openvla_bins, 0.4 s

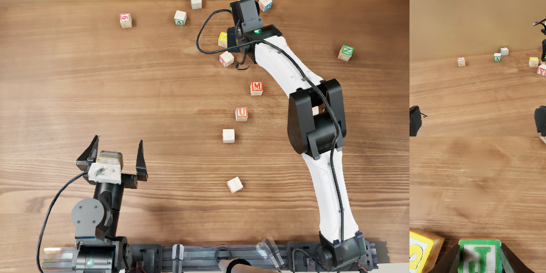R 110 -288 1013, -1 -32 95, 100 -4 0, 30. L -188 15 754, 9 -92 38, 99 11 4, 94. Camera 902, 0 -31 -95

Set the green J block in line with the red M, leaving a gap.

125 116 88 129 127 128 56 128 128 128 128 128 128 255
